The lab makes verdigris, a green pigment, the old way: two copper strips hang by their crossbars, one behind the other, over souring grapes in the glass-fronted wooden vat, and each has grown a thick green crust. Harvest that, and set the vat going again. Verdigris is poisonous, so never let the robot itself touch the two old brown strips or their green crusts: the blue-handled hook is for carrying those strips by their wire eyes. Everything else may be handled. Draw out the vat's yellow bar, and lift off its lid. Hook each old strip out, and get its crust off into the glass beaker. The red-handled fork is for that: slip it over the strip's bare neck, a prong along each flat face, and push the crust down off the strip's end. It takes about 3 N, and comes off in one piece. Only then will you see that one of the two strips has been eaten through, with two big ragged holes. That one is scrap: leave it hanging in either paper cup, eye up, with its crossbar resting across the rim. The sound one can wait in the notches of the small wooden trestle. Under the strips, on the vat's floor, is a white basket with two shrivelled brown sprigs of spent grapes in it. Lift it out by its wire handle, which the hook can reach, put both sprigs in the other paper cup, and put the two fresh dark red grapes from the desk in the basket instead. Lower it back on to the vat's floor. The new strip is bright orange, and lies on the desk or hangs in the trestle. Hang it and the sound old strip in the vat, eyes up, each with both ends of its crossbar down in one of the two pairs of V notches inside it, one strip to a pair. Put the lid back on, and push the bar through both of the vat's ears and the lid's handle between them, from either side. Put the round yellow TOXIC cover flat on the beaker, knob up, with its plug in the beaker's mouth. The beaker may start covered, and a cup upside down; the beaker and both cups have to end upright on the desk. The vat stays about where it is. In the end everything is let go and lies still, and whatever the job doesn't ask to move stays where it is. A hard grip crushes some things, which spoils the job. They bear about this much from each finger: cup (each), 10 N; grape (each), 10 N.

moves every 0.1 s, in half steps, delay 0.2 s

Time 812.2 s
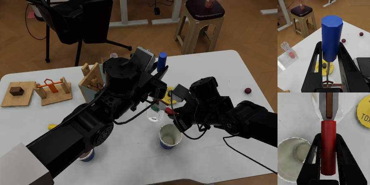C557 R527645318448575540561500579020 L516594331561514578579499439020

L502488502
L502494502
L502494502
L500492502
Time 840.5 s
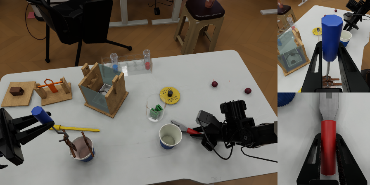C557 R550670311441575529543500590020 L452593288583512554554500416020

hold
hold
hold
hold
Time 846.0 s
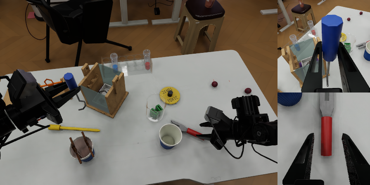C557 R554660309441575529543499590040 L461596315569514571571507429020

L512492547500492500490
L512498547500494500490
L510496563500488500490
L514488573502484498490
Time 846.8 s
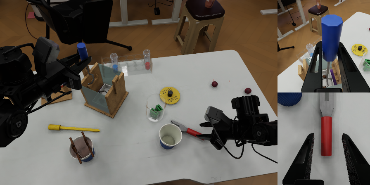C557 R554660309441575529543499590040 L464593339555513582583506444020

L512500549500492498490
L510510538497490495490
L509512532497490495490
L510512526498492498490
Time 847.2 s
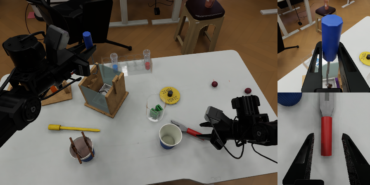C557 R554660309441575529543499590040 L466594349548513587587504451020

L508508522498492498490
L507506517499494496490
L508506514500496498490
L504506513500496498490
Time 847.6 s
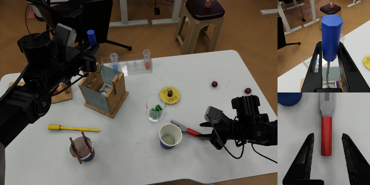C557 R554660309441575529543499590040 L467596352545514588589502455020

L506504513500496498490
L506502515500494498490
L506500511
L503500505
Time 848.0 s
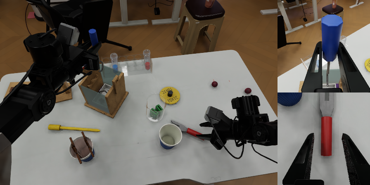C557 R554660309441575529543499590040 L467597355541513590591501458020

hold
hold
hold
hold
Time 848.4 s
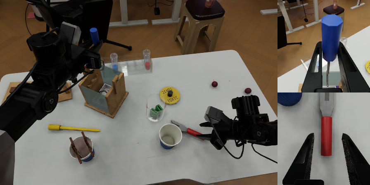C557 R554660309441575529543499590040 L468597355541513590591501458020

hold
L500530500
L500560500
L500576498
L502580498
L502578498
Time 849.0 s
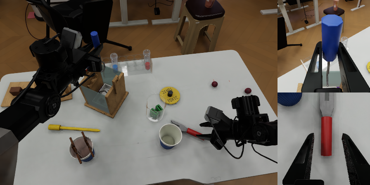C557 R554660309441575529543499590040 L468604355541511590591501459020

L502572498
L502574500496500501490
L504578503494500501490
L504552501
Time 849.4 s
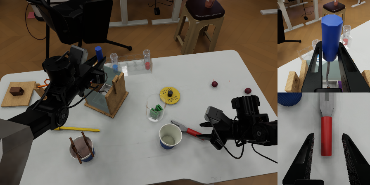C557 R554660309441575529543499590040 L468618356541512590591501459020

L504542503493500503490
L505540507493500505490
L503522507
L504510503
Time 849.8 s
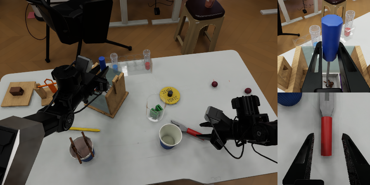C557 R554660309441575529543499590040 L469629357540518590591500459020

hold
hold
L494498485502500498490
L489496472507500497490
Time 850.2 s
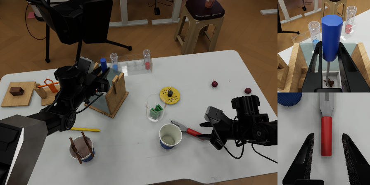C557 R554660309441575529543499590040 L469630357540518590591500459020

L484496463507500497490
L482500462507500497490
L486500475
L493502491
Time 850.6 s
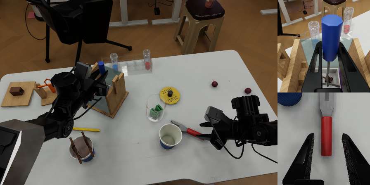C557 R554660309441575529543499590040 L467629351541513590591501459020

L498488500
L500472500
L500458502
L500450502
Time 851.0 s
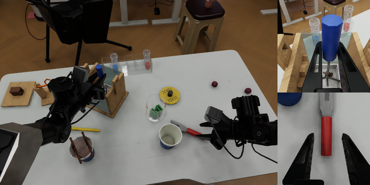C557 R554660309441575529543499590040 L466628350540515590591500459020

L500428502
L500404500
L500376500507502497490
L500370500509502497490
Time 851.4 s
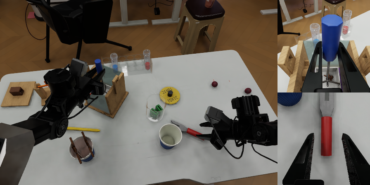C557 R554660309441575529543499590040 L467617351541517590591500459020

L498376500507500497490
L496382499
L491386484507506497490
L483388471507512497490
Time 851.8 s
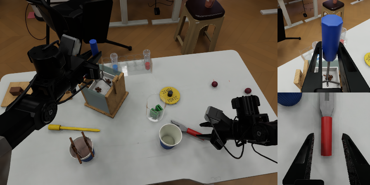C557 R554660309441575529543499590040 L467599351541517590591499459020

L471412455507516497490
L467432444509520497490
L464452437507520497490
L473470459502512498490
